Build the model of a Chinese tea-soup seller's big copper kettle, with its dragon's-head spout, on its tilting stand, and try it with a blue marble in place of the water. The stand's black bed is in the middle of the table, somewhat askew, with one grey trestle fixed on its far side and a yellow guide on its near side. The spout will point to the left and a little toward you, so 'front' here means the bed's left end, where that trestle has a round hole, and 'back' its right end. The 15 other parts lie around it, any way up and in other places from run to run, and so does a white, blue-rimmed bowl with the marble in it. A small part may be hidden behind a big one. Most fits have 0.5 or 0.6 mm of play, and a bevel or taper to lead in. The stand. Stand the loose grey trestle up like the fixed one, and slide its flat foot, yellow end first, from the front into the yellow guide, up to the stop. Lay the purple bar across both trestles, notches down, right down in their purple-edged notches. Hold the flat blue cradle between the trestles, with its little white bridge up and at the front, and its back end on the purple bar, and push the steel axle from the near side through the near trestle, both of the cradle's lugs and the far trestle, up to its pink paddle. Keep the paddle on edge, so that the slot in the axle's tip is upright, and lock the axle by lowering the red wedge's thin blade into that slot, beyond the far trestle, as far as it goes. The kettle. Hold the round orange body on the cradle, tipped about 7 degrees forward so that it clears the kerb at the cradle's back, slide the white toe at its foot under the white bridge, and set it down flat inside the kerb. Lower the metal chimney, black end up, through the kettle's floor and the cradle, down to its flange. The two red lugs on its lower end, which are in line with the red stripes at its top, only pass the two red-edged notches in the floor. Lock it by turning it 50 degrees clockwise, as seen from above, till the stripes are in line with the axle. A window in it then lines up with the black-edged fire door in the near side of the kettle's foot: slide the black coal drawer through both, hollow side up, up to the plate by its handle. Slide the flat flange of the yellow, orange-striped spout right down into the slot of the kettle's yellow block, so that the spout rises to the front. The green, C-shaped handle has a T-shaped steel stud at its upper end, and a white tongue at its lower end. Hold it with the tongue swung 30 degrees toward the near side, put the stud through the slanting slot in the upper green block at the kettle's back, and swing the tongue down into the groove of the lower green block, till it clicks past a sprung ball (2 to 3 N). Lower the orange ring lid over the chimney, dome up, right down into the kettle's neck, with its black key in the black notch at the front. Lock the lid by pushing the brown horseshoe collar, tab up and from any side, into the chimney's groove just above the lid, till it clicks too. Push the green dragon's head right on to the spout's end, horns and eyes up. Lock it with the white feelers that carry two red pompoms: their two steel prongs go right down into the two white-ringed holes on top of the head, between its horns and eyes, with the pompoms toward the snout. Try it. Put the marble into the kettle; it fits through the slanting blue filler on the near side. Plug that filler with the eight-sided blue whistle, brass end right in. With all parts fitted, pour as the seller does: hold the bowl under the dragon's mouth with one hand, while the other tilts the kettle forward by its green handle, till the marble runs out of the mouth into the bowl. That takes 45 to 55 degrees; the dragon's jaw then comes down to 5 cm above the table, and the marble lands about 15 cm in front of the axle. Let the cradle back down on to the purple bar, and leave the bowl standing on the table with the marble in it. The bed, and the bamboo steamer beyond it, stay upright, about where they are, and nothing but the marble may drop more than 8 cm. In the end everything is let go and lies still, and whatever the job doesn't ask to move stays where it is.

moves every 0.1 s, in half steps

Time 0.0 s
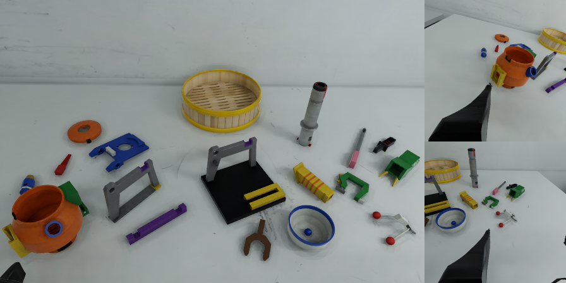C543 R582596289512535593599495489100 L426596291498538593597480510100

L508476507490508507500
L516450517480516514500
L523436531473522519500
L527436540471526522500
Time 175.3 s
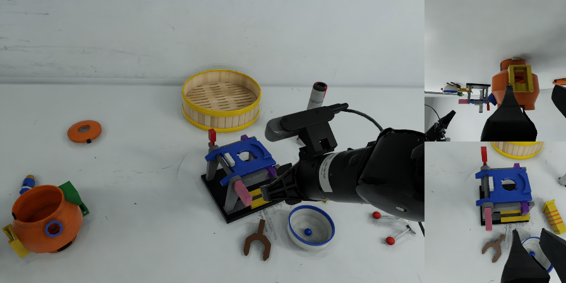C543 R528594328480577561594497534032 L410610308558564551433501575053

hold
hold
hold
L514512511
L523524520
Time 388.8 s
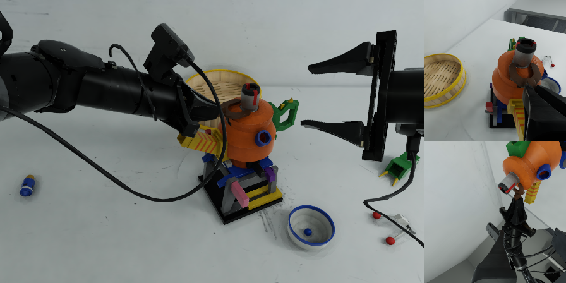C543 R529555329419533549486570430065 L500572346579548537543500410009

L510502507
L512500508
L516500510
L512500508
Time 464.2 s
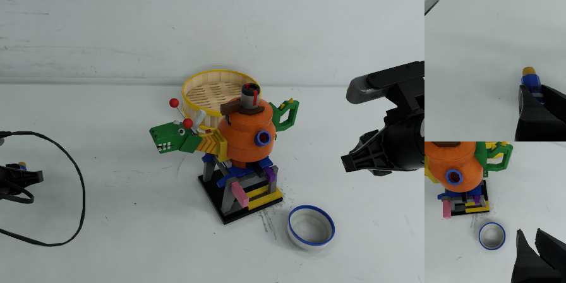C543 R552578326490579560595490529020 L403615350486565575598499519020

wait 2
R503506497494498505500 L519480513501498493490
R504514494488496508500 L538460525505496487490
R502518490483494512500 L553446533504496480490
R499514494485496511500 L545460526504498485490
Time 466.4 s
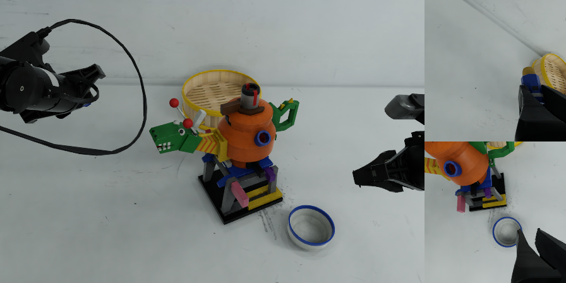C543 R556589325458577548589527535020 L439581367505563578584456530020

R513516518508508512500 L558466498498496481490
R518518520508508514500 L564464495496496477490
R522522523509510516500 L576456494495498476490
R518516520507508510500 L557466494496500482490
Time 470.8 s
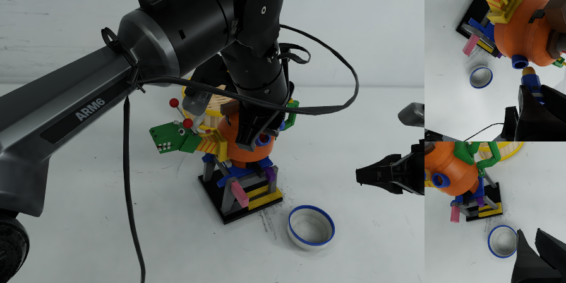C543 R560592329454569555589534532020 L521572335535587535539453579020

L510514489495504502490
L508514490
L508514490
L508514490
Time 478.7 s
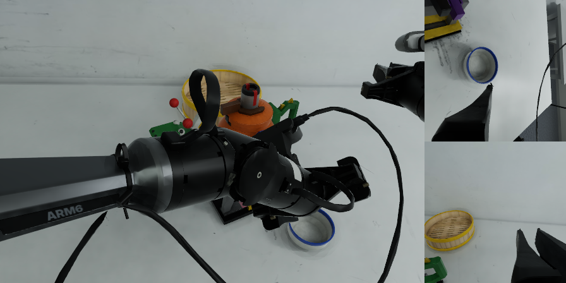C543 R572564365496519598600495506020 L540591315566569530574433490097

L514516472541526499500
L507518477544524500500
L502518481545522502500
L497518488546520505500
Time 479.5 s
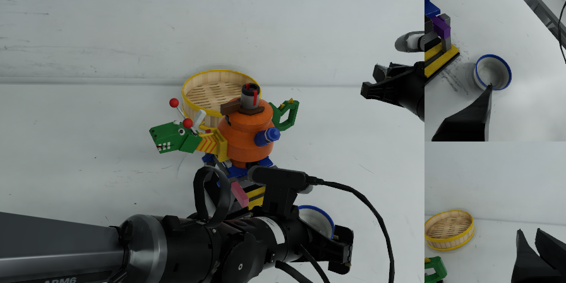C543 R572564365495519598600494506020 L537603310569557545571460442097

L485530507543510518500
L486538513543508518500
L490538516541508518500
L494526511528506514500
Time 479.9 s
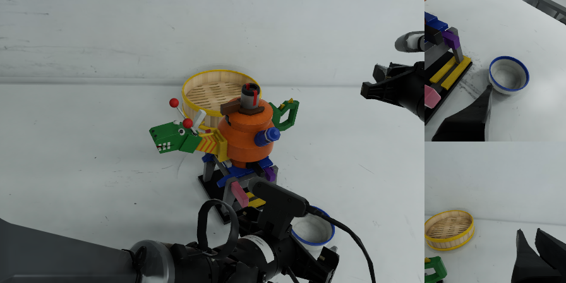C543 R572564365495519598600494506020 L535609313566553554571483431097

L503520512520504511500
L508516512514502507500
L508516514513502505500
L510512513511502504500
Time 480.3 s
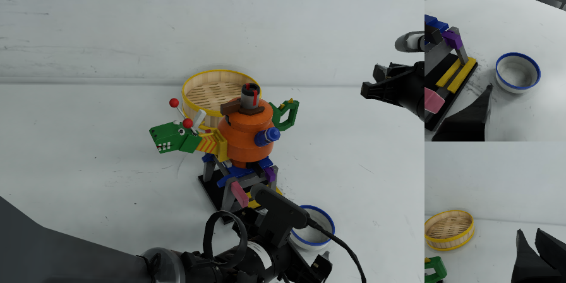C543 R572564365495519598600494506020 L534614315563553557570492429097

L513506514510502502500
L514502516512502501500
L514500516511500499500
L514500516512500501500
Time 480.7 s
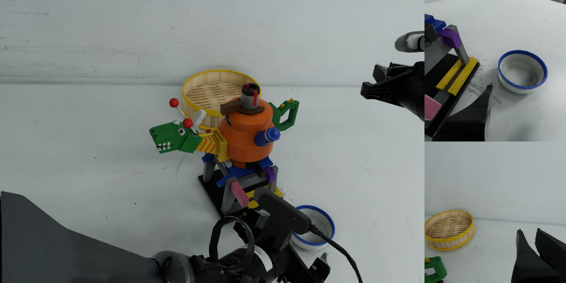C543 R572564365495519598600494506020 L534616316562552558569498428097

L513496514509500500500
L511492510
L510490507
L507490506
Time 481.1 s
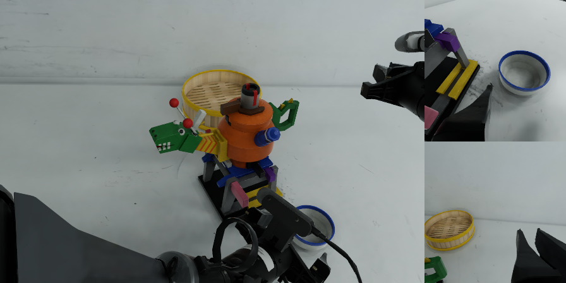C543 R572564365495519598600494506020 L535617317562552559568501427097

L507490506
L506492504
L503496503
hold
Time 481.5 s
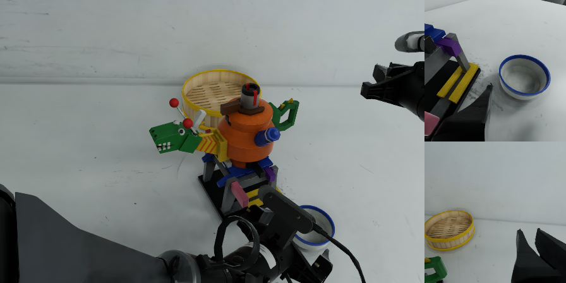C543 R572564365495519598600494506020 L536616318562550560569501428097

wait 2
L517508512
L528516522
L530520526
L523522522
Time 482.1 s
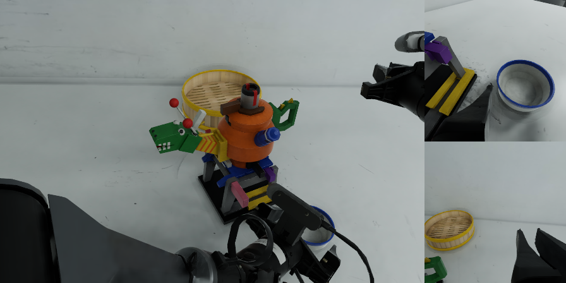C543 R572564365495519598600494506020 L540618321563549561569500428097

L517520519
L514518516
L512516512
L511514510
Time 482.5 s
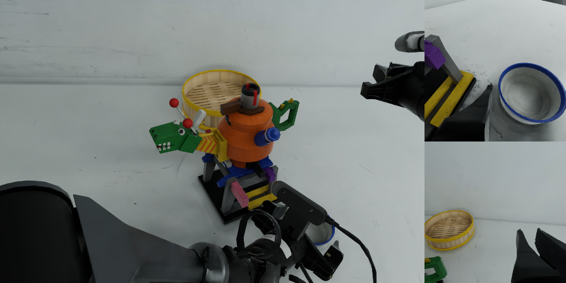C543 R572564365495519598600494506020 L543620324562549561570499429097

L507512506
L506510504
L509512505
L509512505
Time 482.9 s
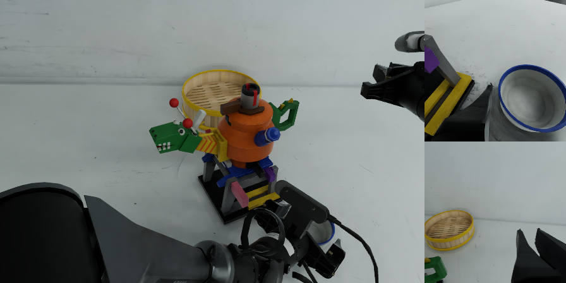C543 R572564365495519598600494506020 L544621325562549561570499429097

L505510502
L500508500
L500504500
hold
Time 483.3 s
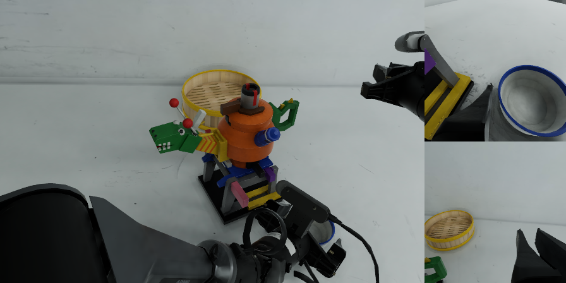C543 R572564365495519598600494506020 L545622326562549561570499429097

L499504498
L499504498
hold
hold
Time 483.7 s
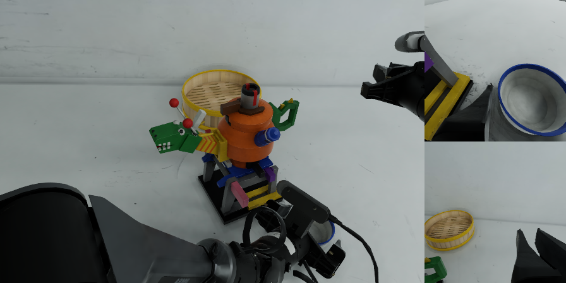C543 R572564365495519598600494506020 L545622325562550560569500428097

hold
hold
hold
L500500500499502498472
L500498500499500498472
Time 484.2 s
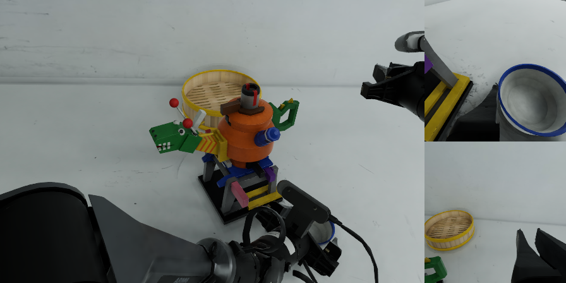C543 R572564365495519598600494506020 L545622325563550560569500427083

L497476497499500498486
L494456492499500498489
L490438492500500500489
L488430492500498500490
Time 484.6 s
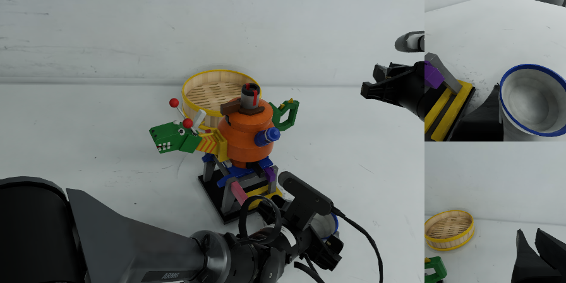C543 R572564365495519598600494506020 L544616325563550559568500427081

L490454493
L495478494
L497492493
L499496494
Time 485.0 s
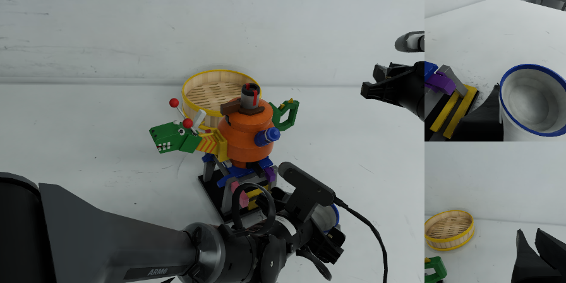C543 R572564365495519598600494506020 L544612325562550560569501427081

L499494494
L499494494
L499494494
L500498496
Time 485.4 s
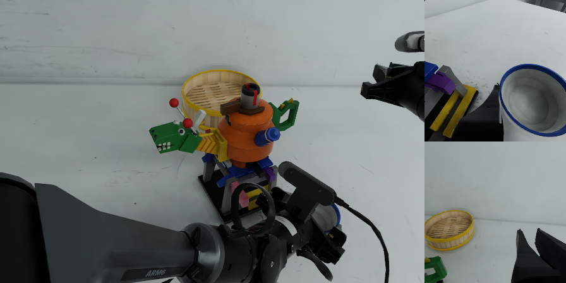C543 R572564365495519598600494506020 L544611325563550560569500427081

hold
hold
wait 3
R479520497503492501500 L500470491503504492490
R455538494504484500500 L501440484505508487490
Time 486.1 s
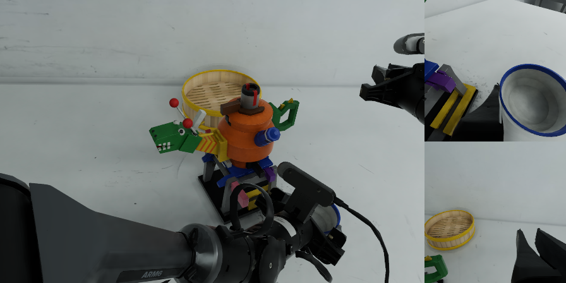C543 R570565364494518598600494507020 L543610324564549559568499427081

R447546494504482500500 L503428483504510485490
R439552491503480501500 L486442484504510489490
R436552485503478503500 L466466483503510497490
R440546484503478503500 L457486487502508499490
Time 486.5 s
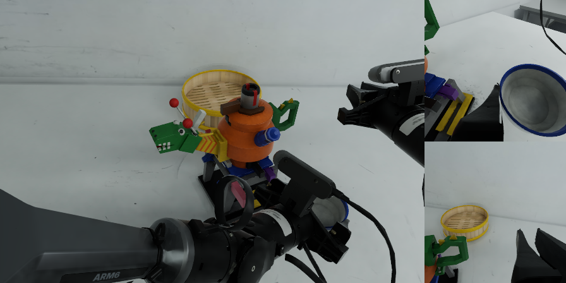C543 R561573362482516597598494519020 L541600320570544556564497423081

R439544477504478505510 L450498488499508503490
R434546471505476506510 L447502485499508503490
R441542472505478506505 L451502485499508503490
R440540466503476507500 L448508482497508503490
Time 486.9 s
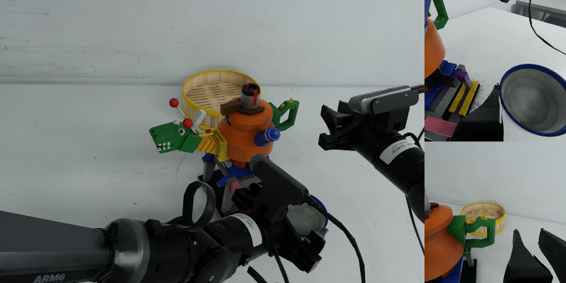C543 R551580357470513595595496531029 L532601316571547552560497420081

R438540460502476508500 L444510477497510503490
R443536462502478508500 L449510479497508503490
R462524475501486506500 L443514482497508503490
R482512490500492504500 L433518484498508505490
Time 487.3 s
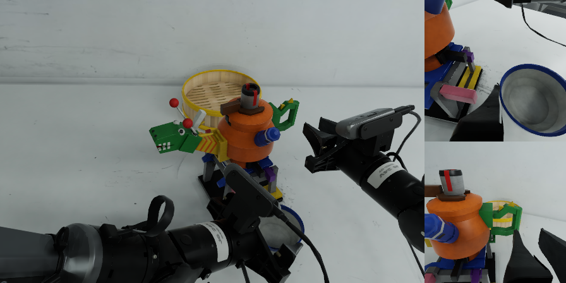C543 R543584352460510591592499540029 L522603312572551547557497418081

R495506498 L444516488498508505490
R497506499 L441518501501506506490
R498508501 L436520514503504507490
R500508500 L433522517503504507490
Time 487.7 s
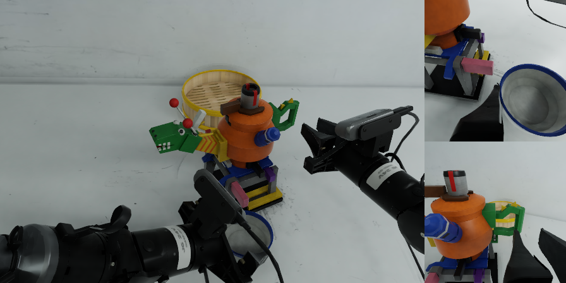C543 R542585351459510591591499541029 L511607312570555545555499416081

R500506500 L432522529505504506490
L433520537505504506490
L434520543507504506490
L434522543506504504490
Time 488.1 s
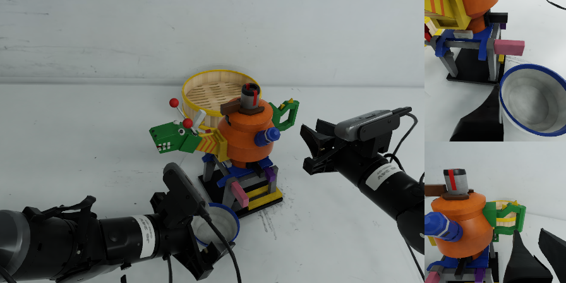C543 R542585351458510590591500542029 L499610319568556547553505416081

L433528542504504505490
L432532540
L432532538500506500490
L432532538498508496490
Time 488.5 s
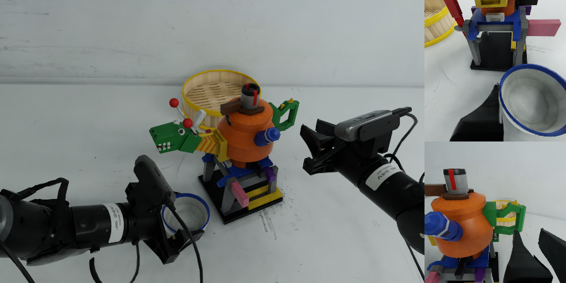C543 R542585351458510590591500542029 L488613325568556548553508416081

L438528533498508492490
L458520524498506492490
L465512520498506492490
L468510517498506492490
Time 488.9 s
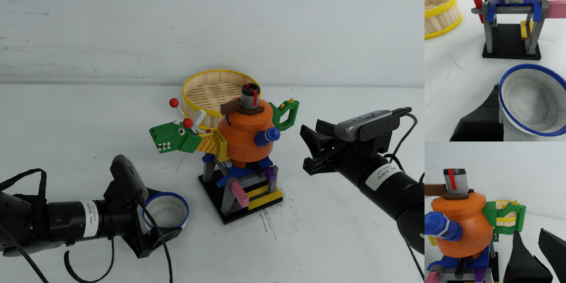C543 R542585351458510590591500542029 L479617329571555545551506414081

L469510514498506492490
L473510512497504493490
L478508510497504493490
L482506508498504495490
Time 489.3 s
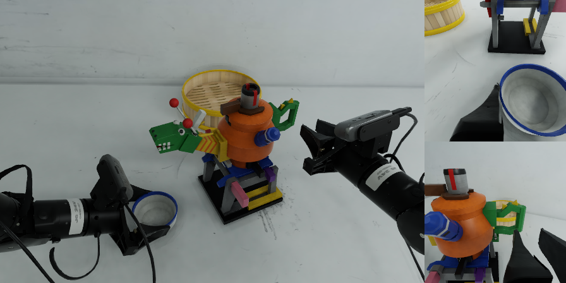C543 R542585351458510590591500542029 L474619331573553543549503413081

L484506507498502495490
L484506507498502495490
L484506509498502495490
L486506508498502495490
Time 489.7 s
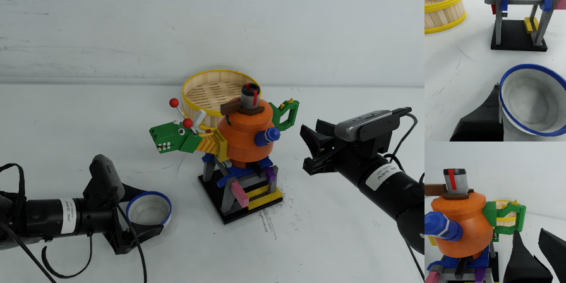C543 R542585351458510590591500542029 L471619332574552542549502413081

L492504506
L495504504
L498502505
L500502504
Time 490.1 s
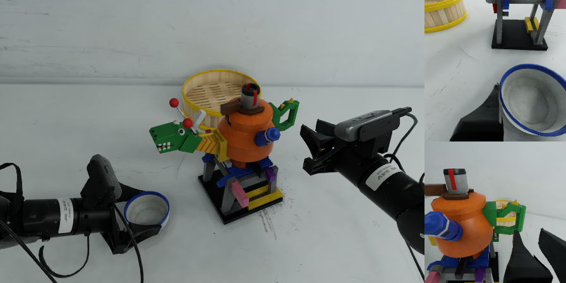C543 R542585351458510590591500542029 L470619332575551542548501412081

L500502504
L500502504
hold
hold
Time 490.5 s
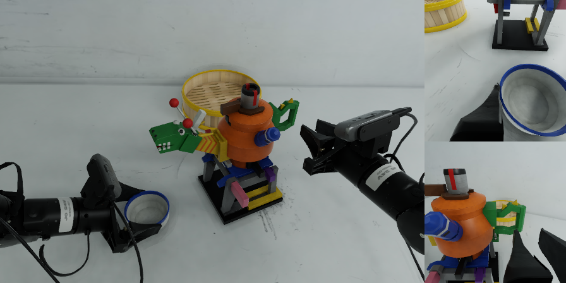C543 R542585351458510590591500542029 L470620332575551542548500412081

hold
hold
hold
R492502521
R486504537
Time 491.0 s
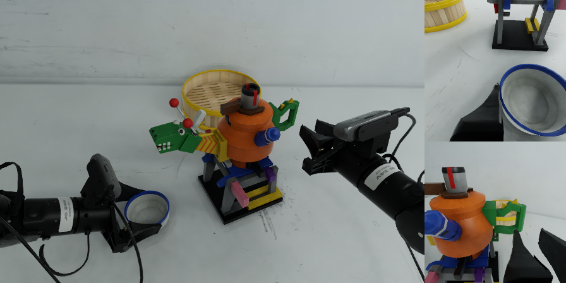C543 R542586352458511590591500542029 L470620332576551541548500412081

R483502545502502499500
R483500541
R485500535
R490500531
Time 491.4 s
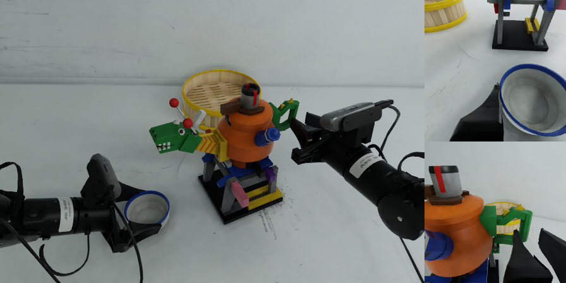C543 R539586358458509590591500542029 L470620332576551541548500412081

R492500526
R493500523
R495500518
R495500518
